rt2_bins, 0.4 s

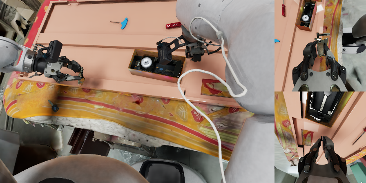R 492 -189 117, -1 6 -100, 98 19 0, 5. L 403 218 197, 0 -77 -64, -100 0 0, 22. Camera 148 -198 732, 32 31 -90, 11 -95 -29

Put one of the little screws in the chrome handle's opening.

0 123 193 125 135 130 37 255 128 128 128 128 128 128 255
